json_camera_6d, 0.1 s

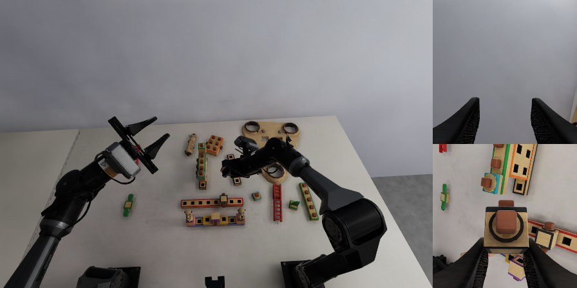R 47 104 797, -60 38 71, 80 23 56, 31. L -144 -36 556, 76 -60 24, 50 78 37, 46. Camera 887, -3 -62 -79
{"right": {"position": [0.047, 0.104, 0.797], "rotation": [-0.044, -0.897, 0.439, 0.798, 0.233, 0.555], "gripper": 0.031}, "left": {"position": [-0.144, -0.036, 0.556], "rotation": [0.412, 0.162, -0.897, 0.503, 0.780, 0.372], "gripper": 0.046}}

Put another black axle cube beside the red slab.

{"right": {"position": [0.051, 0.116, 0.805], "rotation": [0.030, -0.846, 0.532, 0.795, 0.343, 0.500], "gripper": 0.000}, "left": {"position": [-0.144, -0.036, 0.556], "rotation": [0.413, 0.161, -0.896, 0.504, 0.780, 0.372], "gripper": 0.045}}
